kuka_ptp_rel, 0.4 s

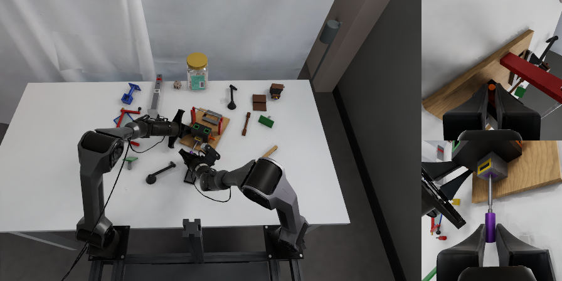R joints 42 115 -48 53 -31 36, 309 31 40, 70 37 -61, -30 -62 -72, 12. L joints -9 126 -70 -92 34 11, 439 41 39, 37 -69 -62, 63 -31 71, 9. Camera -142 -38 951, 50 -1 -87, -1 -100 1

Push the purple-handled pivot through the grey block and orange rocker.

R: PTP_REL {A1 -2.42, A2 0.03, A3 -0.39, A4 -3.02, A5 1.86, A6 1.17}
R: GRIP(0.0)
L: PTP_REL {A1 -0.03, A2 0.00, A3 0.04, A4 -0.11, A5 -0.05, A6 0.00}
L: GRIP(0.0)
